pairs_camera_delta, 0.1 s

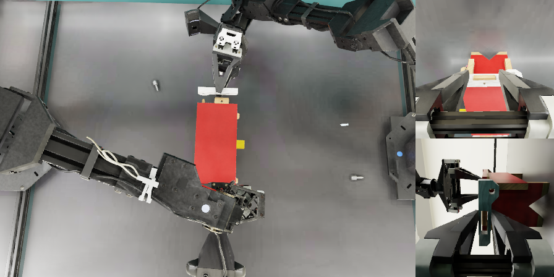R 23 -109 773, -30 92 -23, 1 25 97, 14. L 21 115 699, 2 8 100, -100 -4 3, 36. Camera 812, -1 -25 -97

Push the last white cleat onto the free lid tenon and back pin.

R: position x=+0 y=+6 z=-2 rotation rx=+0.6 ry=+0.1 rz=+0.4 grip=-14 | L: position x=-1 y=-5 z=+10 rotation rx=+0.4 ry=-0.6 rz=+0.0 grip=+1
